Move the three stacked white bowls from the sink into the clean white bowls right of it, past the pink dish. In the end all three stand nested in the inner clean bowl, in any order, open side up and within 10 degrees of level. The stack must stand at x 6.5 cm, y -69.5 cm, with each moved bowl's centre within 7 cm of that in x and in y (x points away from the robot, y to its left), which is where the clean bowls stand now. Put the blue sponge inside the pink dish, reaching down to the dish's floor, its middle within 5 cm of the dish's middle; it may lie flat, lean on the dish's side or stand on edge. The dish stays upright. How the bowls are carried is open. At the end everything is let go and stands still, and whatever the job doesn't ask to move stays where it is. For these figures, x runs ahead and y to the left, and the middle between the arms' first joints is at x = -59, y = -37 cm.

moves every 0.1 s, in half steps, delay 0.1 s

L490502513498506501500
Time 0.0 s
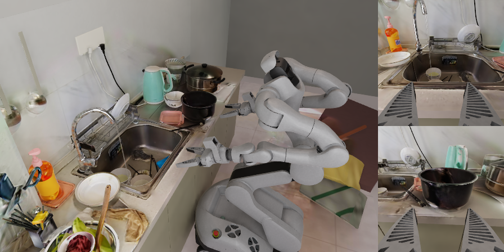C534 R550733633414538534536499593119e672662545 L487731520414537536539500592119e635678455

L479504524494512500500
L463506546492524501500
L451504564490532502500
L438504580484538502500
L432504591481544501500
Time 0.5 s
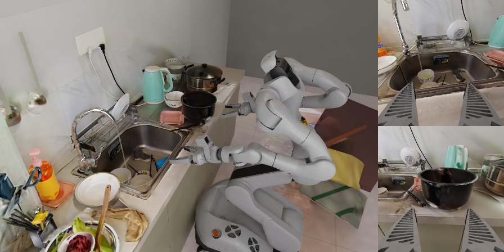C534 R550733633414538534536499593119e672662545 L480734529422540548555506584119e620691450

L424504599477548501495
L419506598475548502495
L423508590474546504494
L428512582472544505500
L438520569471542503495
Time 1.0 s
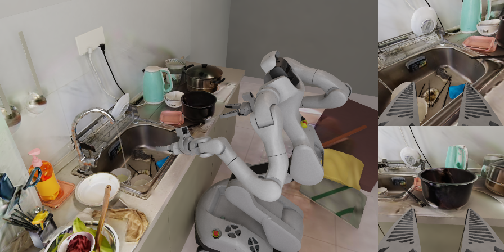C534 R550733633414538534536499593119e672662545 L465739553447553566584519552111e570705441

L439520558474540504500
L447524550474540504495
L453526548474540506500
L453526539475538508494
L458526535477538507500
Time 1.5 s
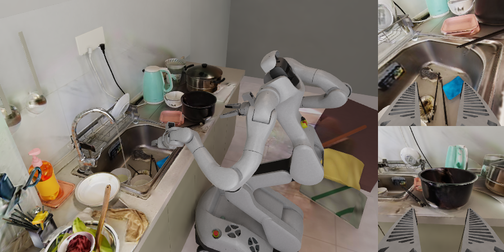C534 R550733633414538534536499593119e672662545 L458751569474570567596526511102e530692446

L467528535477538507495
L474530537477540507500
L483532537479540507500
L488536540479540507500
L499542539476542505500
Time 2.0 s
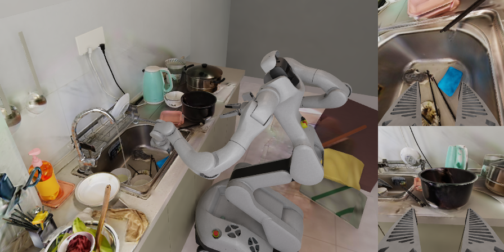C534 R550733633414538534536499593119e672662545 L456766577495583555592525470096e510684462

L505542539476542505500e440466592
L506538536479542507500e448462589
L500532530481540506500
L503528527484532504500
L508526525486528503500
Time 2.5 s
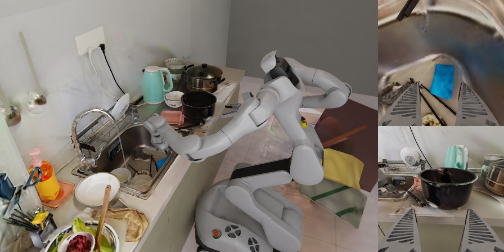C534 R550733633414538534536499593119e672662545 L460780583509593535574517435096e498678483

L507518517490520502500e481466558
L505510513494514500500e482462546
L487490510499506503500
L490490508
L498496505
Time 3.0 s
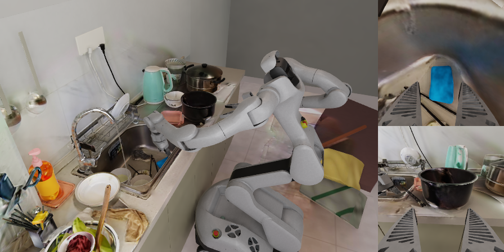C534 R550733633414538534536499593119e672662545 L461784585513595527564513425096e494673495

hold
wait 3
L501516502497504499500
L501532502495506498500
L502542504495506498500
L499548503496506500500
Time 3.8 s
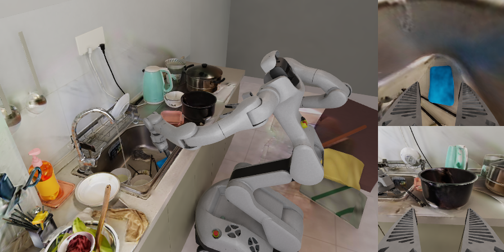C534 R550733633414538534536499593119e672662545 L462788586515596525563510423096e494674500

L499548503496504500500e504496552
L502546504e505496550
L494524507
L498518505
L501512502500502500465
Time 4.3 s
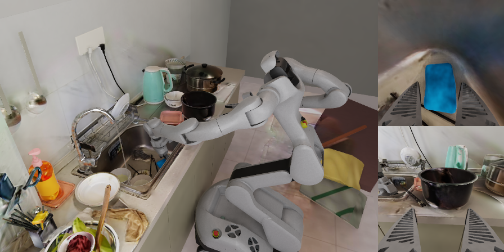C534 R550733633414538534536499593119e672662545 L461798586515596522561508421096e496674510

L504506500500502500465
L502504499500502500485
L501504497
L501502497
hold
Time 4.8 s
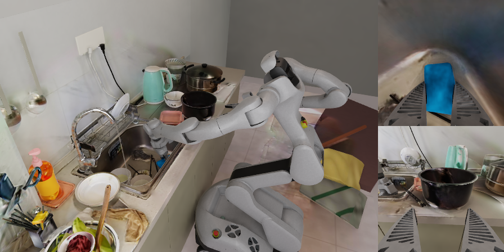C534 R550733633414538534536499593119e672662545 L461799586516596523560509421065e496674511

L498504496498498501506
L498504496
hold
hold
hold
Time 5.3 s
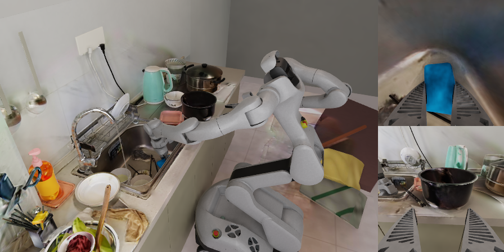C534 R550733633414538534536499593119e672662545 L462800586516596522560508421065e496674511

L501484497499502498500
L501466497500502494500
L497438497498500490500
L495418498497496488500
L491420499499492487500
L486430497497490488500e491454515
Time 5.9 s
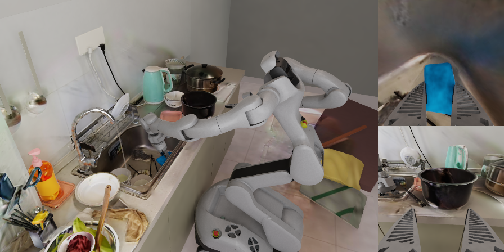C534 R550733633414538534536499593119e672662545 L462788584523595520562502421065e494670511

L486446497496490491500e493458520
L483450505500490494500
L486450502499484492500
L486444497498480490500
L477436497496478491500
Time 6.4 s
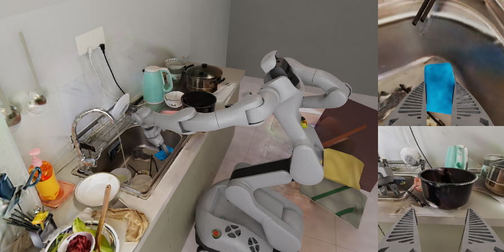C534 R550733633414538534536499593119e672662545 L460776583529593520570494429065e493661515

L474436500498476490500e503446533
L473436507499476492500
L475440508500478494500
L479444507501474491500
L481442506500470489500
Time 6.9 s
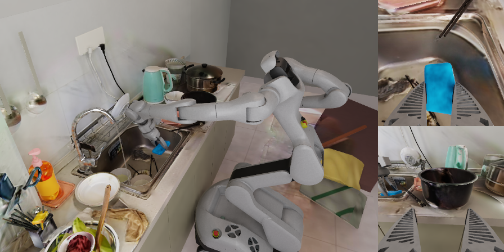C534 R550733633414538534536499593119e672662545 L456764582533591525582485445065e493651519

L483436507502464488500
L487428510504458488500
L488428514504454490500
L492430518505452491500
L500436522504454494500
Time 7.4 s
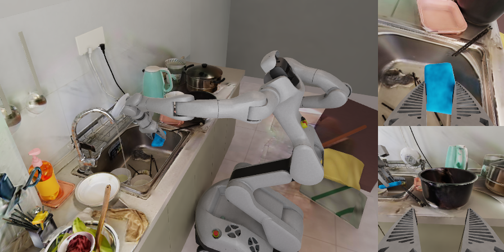C534 R550733633414538534536499593119e672662545 L454749585531587538594477476065e491640509

L505444522504456494500
L507456523503462497500
L508466520501468497500
L512472523499470498500
L511474528499470498500
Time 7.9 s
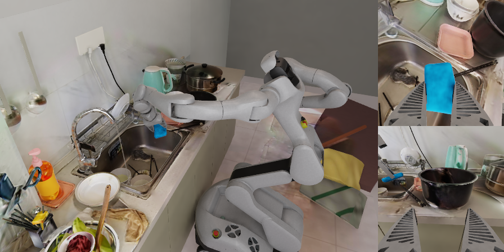C534 R550733633414538534536499593119e672662545 L455738592518585550596474510065e491633494

L515480531498470496500
L516486533498468496500
L516490534497470497500e498520494
L516492533496470495500
L520496537496470495500
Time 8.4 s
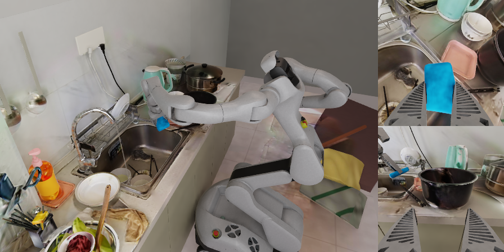C534 R550733633414538534536499593119e672662545 L456732602504585553589473537065e491634491

L518494543497470497500
L511490547498474496500
L508490546498476496500
L508492546497474499500
L507488549499472498500
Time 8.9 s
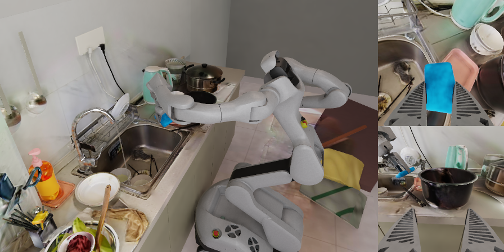C534 R550733633414538534536499593119e672662545 L460731611494587549575472559065e490636496

L511490554498468496500
L513494557497466497500
L519498566496462495500
L522504569496458495500e515484583
L524510564494460496500e521478589
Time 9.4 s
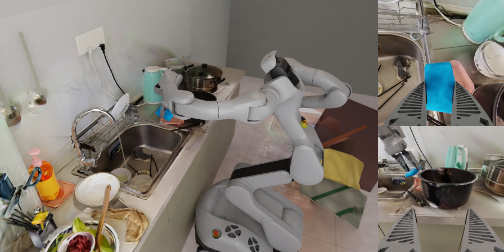C534 R550733633414538534536499593119e672662545 L462731624483589541552473581065e491636508

L515498563494464500500
L518504553494468500500
L521510545494472500500
L513500536497480503500
L510496528497486503500
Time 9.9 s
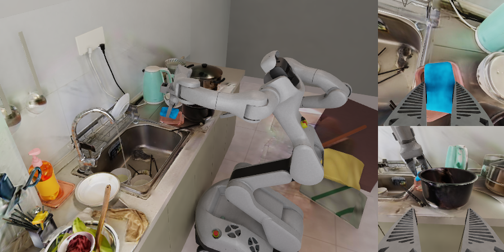C534 R550733633414538534536499593119e672662545 L466736635473592529526478594065e498631529

L506498515498492501500
L502492510
L500494504
L502496504
L501496502
L501496502
hold
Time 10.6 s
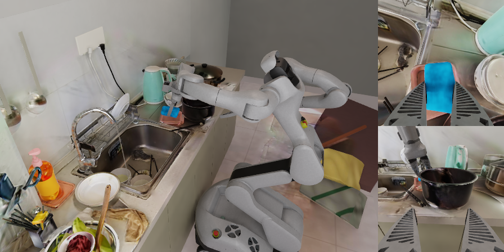C534 R550733633414538534536499593119e672662545 L467736637471592526522480595065e502629534

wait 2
L502512499
L502524499
L502534499
L502536499
L500530500500500500518
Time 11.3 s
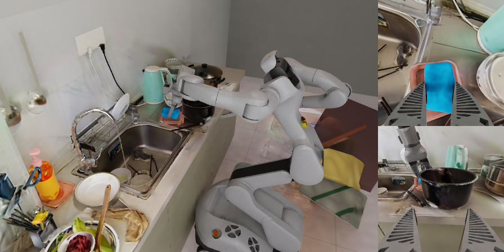C534 R550733633414538534536499593119e672662545 L468739637471592526521479595065e502631535

L500522500500500500518
L498512501501500502511
L498506501
hold
L497504499
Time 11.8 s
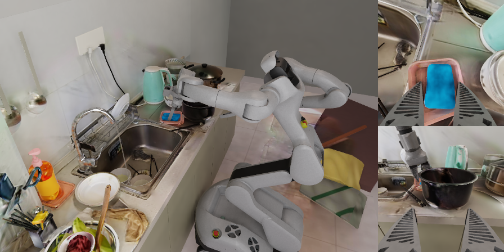C534 R550733633414538534536499593119e672662545 L468743637471592527521479595081e502633535

L497504499
hold
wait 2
L502488495501504502500
L503474492502508504500
L497464486503510503500
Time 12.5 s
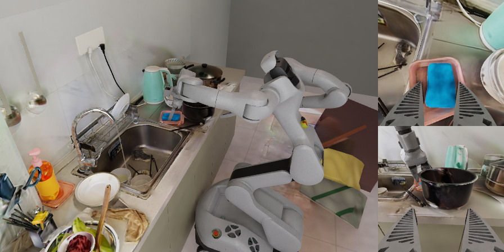C534 R550733633414538534536499593119e672662545 L469742636471592527523479595081e501632533

L493462483506512504500
L484464472506512504500
L478466462506510504500
L463476442506504504500
L452484427508500503500
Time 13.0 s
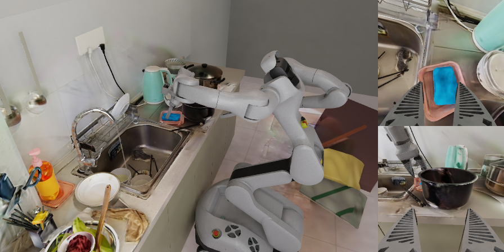C534 R550733633414538534536499593119e672662545 L466735630471589534532475591081e496627520

L441496405507492501493
L434506389507486501493
L432516383505482502490
L434522382503482503494
L439526384502482506491
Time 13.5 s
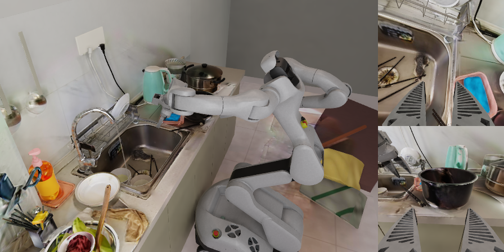C534 R550733633414538534536499593119e672662545 L452737605466587536525472592069e492628497

L443530383503480507495
L446538384501480508492
L447544383499480509495
L451548386500478511491
L452552388500478511494
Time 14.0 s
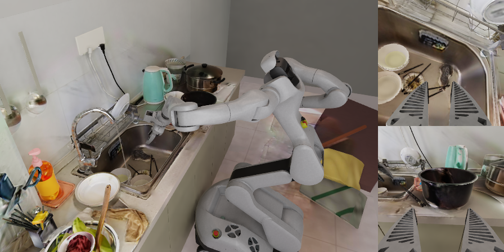C534 R550733633414538534536499593119e672662545 L437747576453583530512473595054e493634478

L452558390500476511492
L449560391498474512495
L451564392498472512494
L448566394498472512500
L452566401498472510500
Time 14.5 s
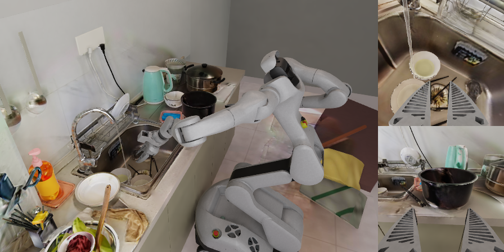C534 R550733633414538534536499593119e672662545 L424761549439577517494474596041e495644470

L454562409498472510500
L464552428499478507500
L472546442498482505500
L479532459500486504500
L487524473499490503500
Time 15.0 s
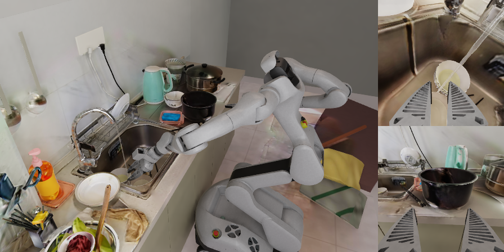C534 R550733633414538534536499593119e672662545 L414774530431573503477474594040e495654471

L494512485
L498504496
hold
hold
hold
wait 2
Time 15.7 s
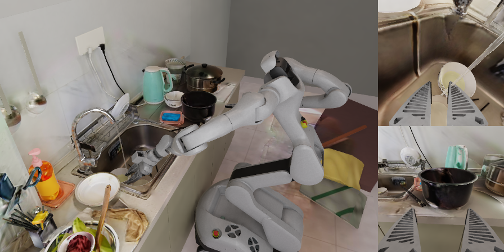C534 R550733633414538534536499593119e672662545 L413776527431572501475474593040e494656473

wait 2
L489510500
L480520499
L475530502
L473536503
L471540503
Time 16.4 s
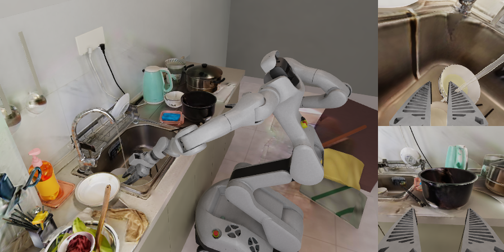C534 R550733633414538534536499593119e672662545 L407779526430572500474474593040e494658475

L472540505
L476538504
L478534505
L486526503
L493518505
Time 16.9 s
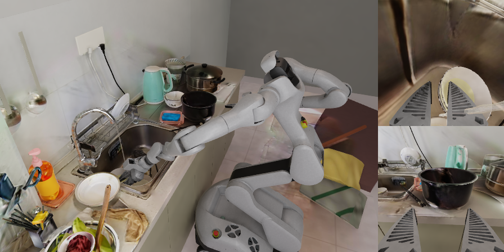C534 R550733633414538534536499593119e672662545 L400787526430572500474474593040e493663481

L498510505502502499461
L502506506502502499461
L503504503500500500482
L503504501499500498488
L503504501499500498488
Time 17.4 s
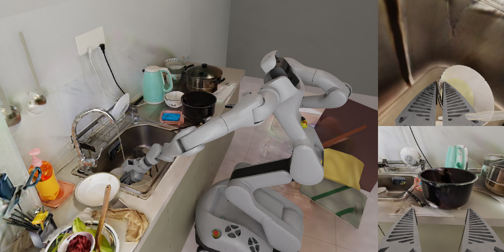C534 R550733633414538534536499593119e672662545 L399788527430571501474474593013e493665482

L504504500499502498488
L504504500
L505504502
L505504502
L503504503
L503504503
L503504501
L503504501
L503504503
L506486504500496500490
L509470505500490500490
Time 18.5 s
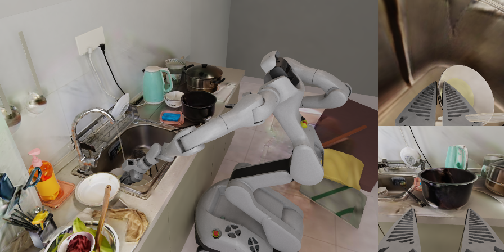C534 R550733633414538534536499593119e672662545 L399789527430572500473474593013e493664483

L510454513501490502490
L506440519502492504490
L510436524502494504490
L512438523502496506490
L516434534502502506490
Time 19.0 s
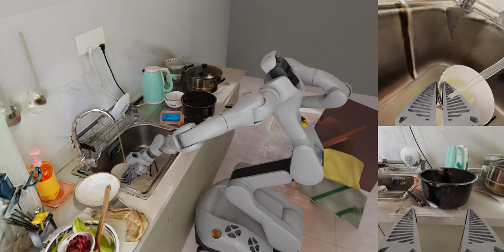C534 R550733633414538534536499593119e672662545 L406780530432573495467476591013e492659482

L522428543502506504490
L522418564503514503490
L522414580504522505490
L523414597503532503490
L523414607501536502490e499438498
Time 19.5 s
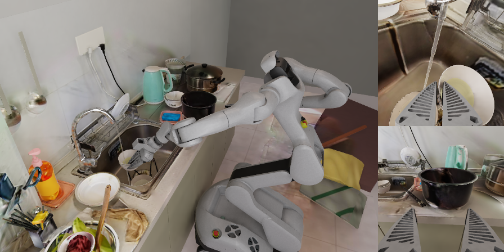C534 R550733633414538534536499593119e672662545 L414765544432573503478475594013e492650480

L518410616502538504490e499438509
L516406623503536503490
L518408622503534503490
L523410623503532503490
L524412622503528501490
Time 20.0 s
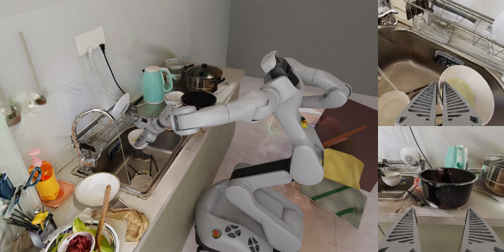C534 R550733633414538534536499593119e672662545 L422747571437574524507475597013e492637482

L526412621503526501490
L526414621503524503490
L531420621502522504490
L534426624501522502490
L537430625501520502490
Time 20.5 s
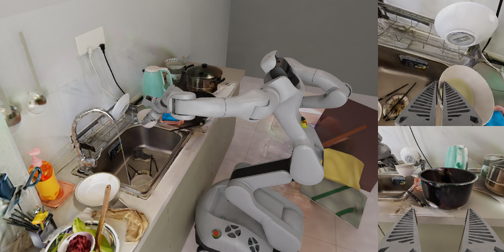C534 R550733633414538534536499593119e672662545 L430729600444574537527474593013e492627493

L537436627501518502490
L542442628501518502490
L546450626500516500490
L549454629502516499490
L553460629503514501490
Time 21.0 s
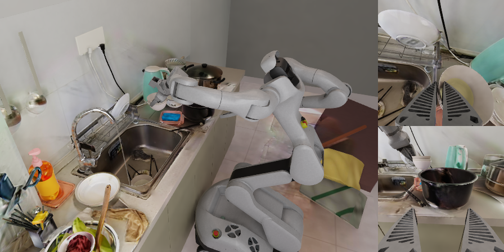C534 R550733633414538534536499593119e672662545 L441716630451575544540474588013e496622513

L558468630501514502490
L564480623500512500490
L565488616502510499490
L560502603502508499490
L555514592500506500490
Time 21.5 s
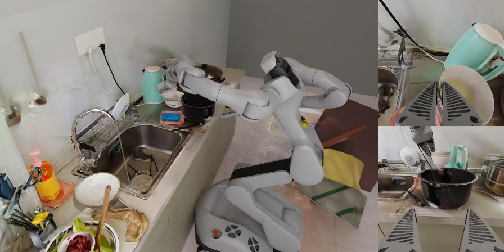C534 R550733633414538534536499593119e672662545 L454711659455575548548474584013e505623536

L547526576
L540532566
L525530546
L515522531
L505508517
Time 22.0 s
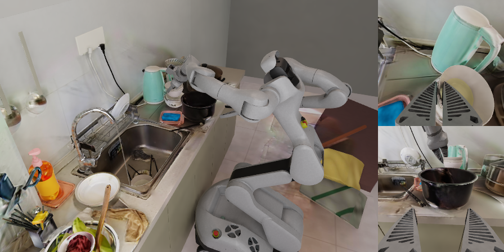C534 R550733633414538534536499593119e672662545 L463718673457576549549475583013e517629551

L499498509
L496494506
L495494504
L495494504
L495494504
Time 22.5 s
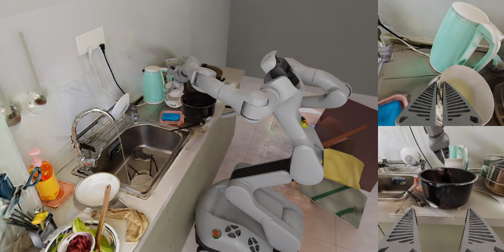C534 R550733633414538534536499593119e672662545 L464719675457576549549475583013e518631552

L497496503
L496496502
L496496502
L498502501
L500506500
L500510500
L500512500
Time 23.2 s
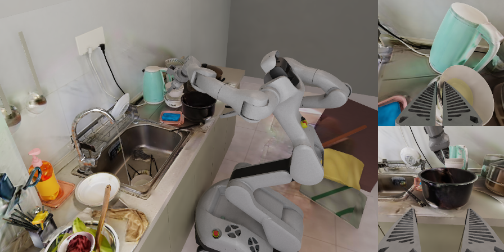C534 R550733633414538534536499593119e672662545 L464719675457575549550475583013e518631552

L500508500
L500508500
L501510502
L501512502
L500510500
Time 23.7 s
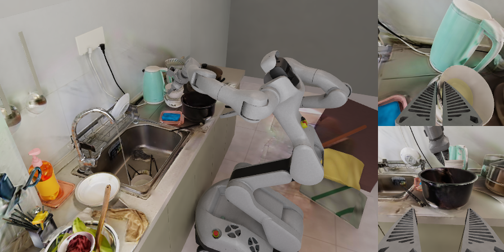C534 R550733633414538534536499593119e672662545 L464722675457575549550475583013e518632553

L498508501
L499510503
L498512501
L502510499
L500508500
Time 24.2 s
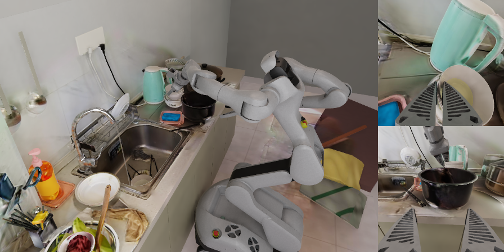C534 R550733633414538534536499593119e672662545 L464724675456575549550474583013e518634553

L500510500
L498512501
L501510502
L501508502
L500510500
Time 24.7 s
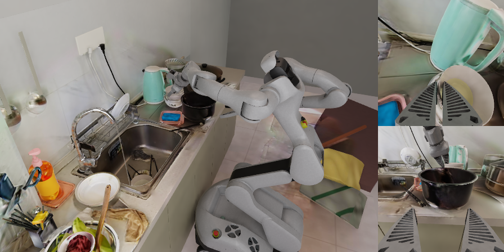C534 R550733633414538534536499593119e672662545 L464727675457575549550475583013e518635554

L500506500
L500506500
L500508500
L501508502
L500510500
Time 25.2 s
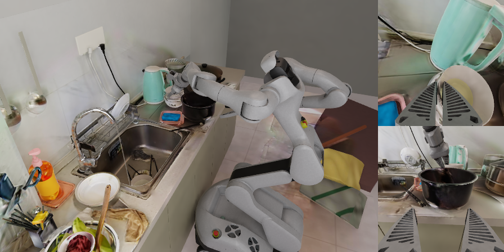C534 R550733633414538534536499593119e672662545 L464728675456575550550474583013e518636554

L500500500
L500500500
hold
hold
L504504498
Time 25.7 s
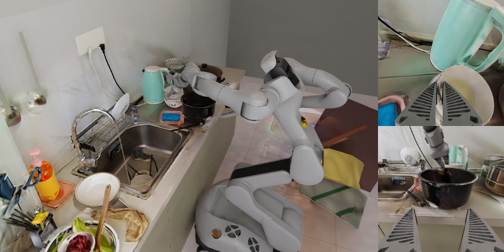C534 R550733633414538534536499593119e672662545 L463728676456575550550474583013e519636554

L504504498500500500514
L504502498500500500513
L499500498500500500511
hold
hold
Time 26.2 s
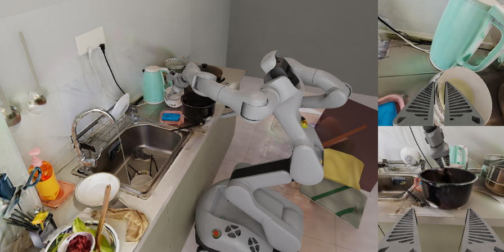C534 R550733633414538534536499593119e672662545 L464728676456575550550474583023e518636554

hold
L506492493
L512484488
L516466481
L520456475
L521442467
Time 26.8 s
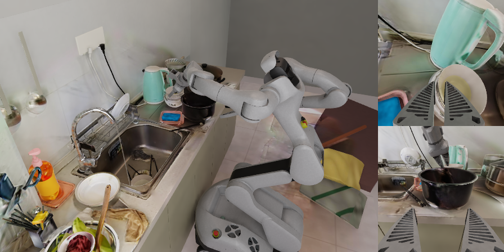C534 R550733633414538534536499593119e672662545 L467724673456575550550475583023e515632550

L524432464
L523430467
L520432470
L514444477
L509454481
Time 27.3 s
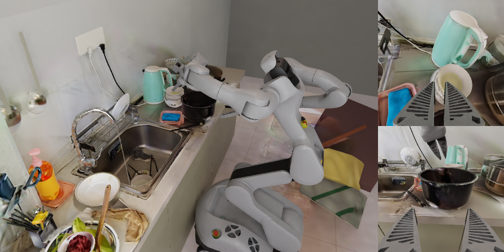C534 R550733633414538534536499593119e672662545 L473709665456575550550474583023e509622540

L504476490e504472490
L501490497e508482499
L501492502
L503498503
hold
